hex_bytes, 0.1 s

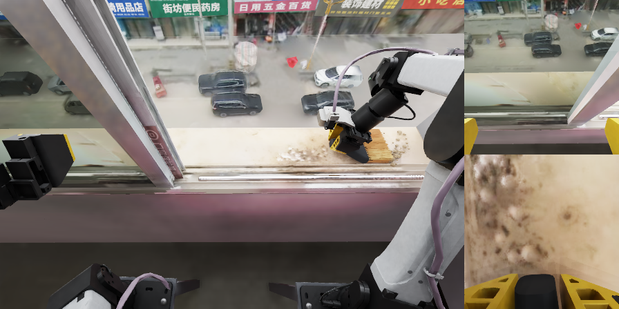R 283 530 329, -39 92 -9, 8 13 99, 29. L -268 232 146, 0 56 83, 100 0 0, 94. Camera 548, -1 88 48, 100 1 0

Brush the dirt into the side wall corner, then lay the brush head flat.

78C80A7D1800800800B59800800800800800800000
